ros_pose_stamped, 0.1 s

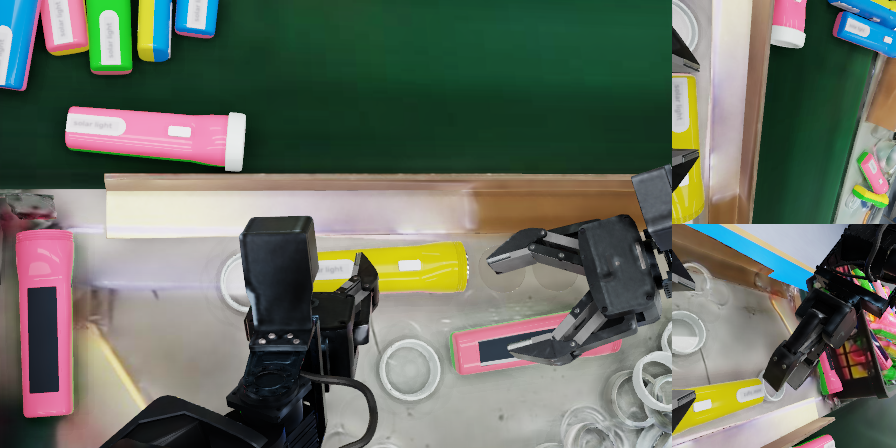R 251 -89 121, -18 83 -53, 96 4 -27, 73. L 291 63 87, 65 -30 -70, -8 -94 32, 58. Camera 157 205 868, 21 -19 -96, -5 -98 19
right_pose: {position: {x: 0.2506, y: -0.0887, z: 0.1213}, orientation: {x: -0.650, y: -0.585, z: -0.238, w: 0.422}}
right_gripper: {position: 0.0726}
left_pose: {position: {x: 0.2907, y: 0.0628, z: 0.0867}, orientation: {x: 0.921, y: 0.018, z: 0.351, w: 0.168}}
left_gripper: {position: 0.0585}

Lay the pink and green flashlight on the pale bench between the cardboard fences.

right_pose: {position: {x: 0.2565, y: -0.0746, z: 0.1304}, orientation: {x: -0.646, y: -0.557, z: -0.253, w: 0.457}}
right_gripper: {position: 0.0733}
left_pose: {position: {x: 0.3102, y: 0.0777, z: 0.0936}, orientation: {x: 0.924, y: 0.104, z: 0.334, w: 0.157}}
left_gripper: {position: 0.0584}
